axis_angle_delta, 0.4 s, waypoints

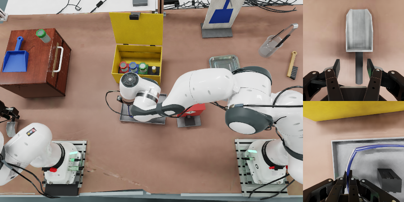R 285 180 42, 4 17 -98, -17 -97 -18, 7. L 221 862 37, -22 -2 -98, -4 100 -1, 55. Camera -39 5 1038, 32 4 -95, -1 -100 -5

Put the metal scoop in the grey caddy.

right gripper: 0.0
left position: 0.4 0.6 -1.4; rotation: 0.78 -0.22 0.59 0.6; gripper: 5.5
